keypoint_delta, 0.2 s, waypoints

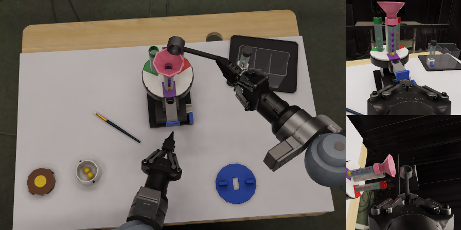R 97 847 402, -65 14 75, 5 -97 23, 10. L -1 1038 301, 24 38 90, 97 0 -25, 0. Camera 1147, 0 95 32, 100 0 0

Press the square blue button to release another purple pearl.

R530480495500506496501527497 L500500500500500500500500500
